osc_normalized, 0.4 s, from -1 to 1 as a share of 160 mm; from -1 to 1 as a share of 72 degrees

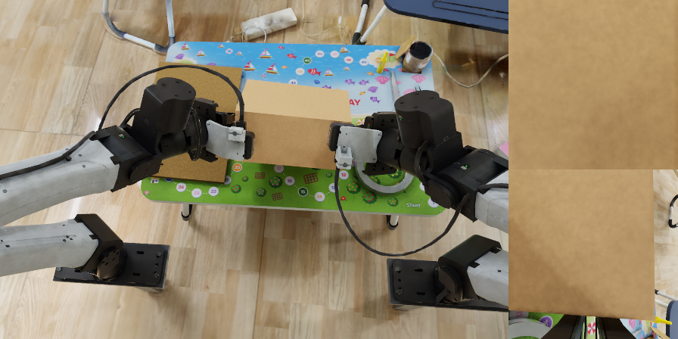R 241 -128 116, 60 50 -63, 74 -6 67, 10. L 257 91 114, 59 -56 -58, -68 4 -73, 15. Camera -116 -6 754, 39 7 -92, 7 -100 -5

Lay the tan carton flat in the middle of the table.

[-0.168, 0.011, -0.136, -0.022, -0.005, 0.011, 0.80, -0.168, 0.023, -0.131, 0.018, 0.022, 0.018, 0.71]
